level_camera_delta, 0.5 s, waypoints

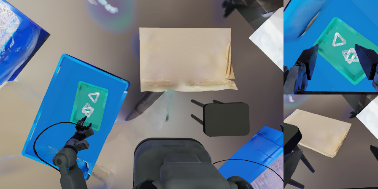R 858 1073 -255, -38 57 73, 89 0 45, 101. L -291 1195 -275, 16 89 43, 37 35 -86, 57. Camera 1615, 3 99 -10, 100 -3 0

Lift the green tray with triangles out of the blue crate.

L418583395491543550499
